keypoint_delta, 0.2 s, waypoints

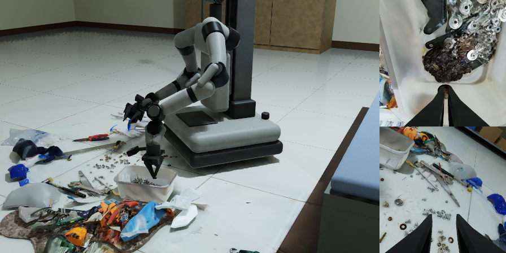R -310 689 1970, -31 23 -92, -88 -44 19, 27. L -145 768 1540, -1 100 -2, 27 3 96, 4. Base. Camera 879, 0 34 94, 100 0 0

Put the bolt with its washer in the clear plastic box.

R500500500504501499496498501 L501513502501501496503501505 B500500500
